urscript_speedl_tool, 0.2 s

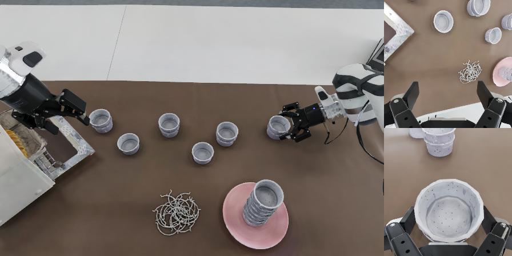R 332 763 523, -81 58 -5, -5 1 100, 88. L -283 501 340, 34 94 3, 94 -34 7, 88. Camera 792, 1 83 56, 100 -2 0

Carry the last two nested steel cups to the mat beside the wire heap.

speedl(in_tool([-0.002, -0.002, 0.001, 0.00, 0.00, 0.01]), a=5) # right
rq_move(0) # right
speedl(in_tool([0.000, 0.000, 0.000, 0.00, 0.00, 0.00]), a=5) # left
rq_move(1) # left
